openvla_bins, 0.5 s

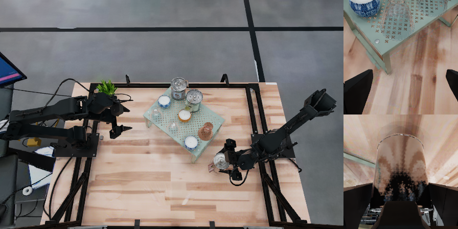R 225 222 966, -68 34 65, 4 90 -43, 75. L -191 21 913, 69 17 70, 21 89 -41, 79. Camera 1056, 0 -43 -90

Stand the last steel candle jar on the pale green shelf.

150 30 71 128 128 125 106 128 128 128 128 128 128 255
